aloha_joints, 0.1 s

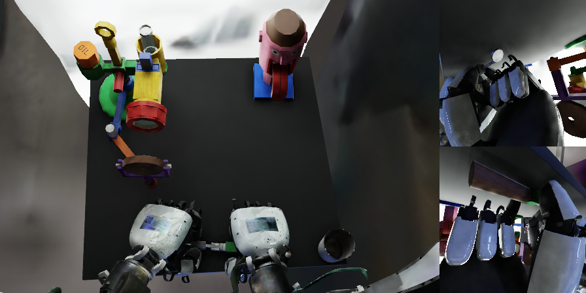R joints -44 -81 29 -104 -84 65, 286 -36 13, 6 70 -71, -99 10 1, 36, tips 42 97 62, 44 36 68, 24 70 -1, 38 69 -17, 50 68 -32. L joints 57 -68 34 -47 -64 91, 293 32 15, -5 -70 -72, 99 -10 2, 11, tips 23 -86 73, 22 -46 75, 20 -72 15, 37 -71 4, 53 -69 -8. Camera 150 -3 854, 37 -2 -93, -3 -100 0
[0.991, -1.187, 0.592, -0.828, -1.124, 1.587, 0.11, 0.023, -0.086, 0.073, 0.022, -0.046, 0.075, 0.020, -0.072, 0.015, 0.037, -0.071, 0.004, 0.053, -0.069, -0.008, -0.773, -1.411, 0.498, -1.822, -1.468, 1.127, 0.38, 0.042, 0.097, 0.062, 0.044, 0.036, 0.068, 0.024, 0.070, -0.001, 0.038, 0.069, -0.017, 0.050, 0.068, -0.032]

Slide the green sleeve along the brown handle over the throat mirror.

[0.988, -1.183, 0.593, -0.833, -1.112, 1.590, 0.00, 0.023, -0.086, 0.073, 0.022, -0.046, 0.075, 0.020, -0.072, 0.015, 0.037, -0.071, 0.004, 0.053, -0.069, -0.008, -0.769, -1.426, 0.507, -1.811, -1.467, 1.125, 0.00, 0.042, 0.090, 0.060, 0.044, 0.043, 0.066, 0.024, 0.070, -0.001, 0.038, 0.069, -0.017, 0.050, 0.068, -0.032]
